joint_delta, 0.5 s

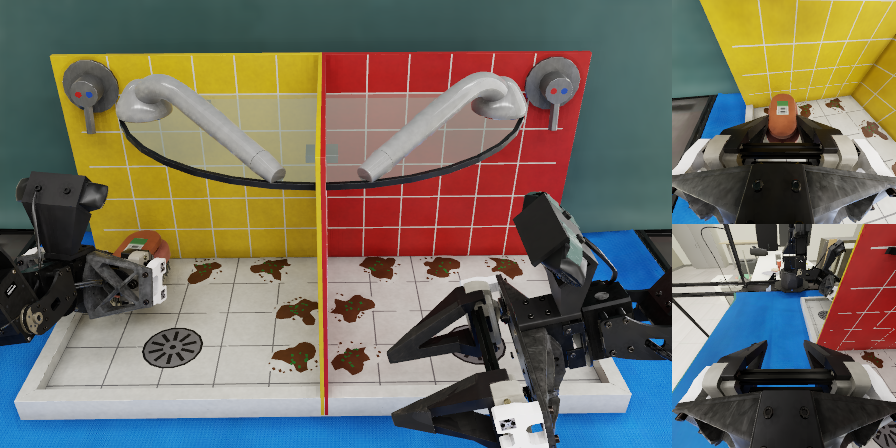R joints 12 -1 57 18 -40 -10, -43 -51 139, 1 95 -30, 100 -1 0, 61. L joints 5 11 66 -79 -68 13, 213 247 77, 93 -18 -33, -18 -98 2, 44. Camera -407 -1 508, 85 1 -52, 0 -100 0

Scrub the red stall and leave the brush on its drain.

R500509506495496501501 L503504506499500500456
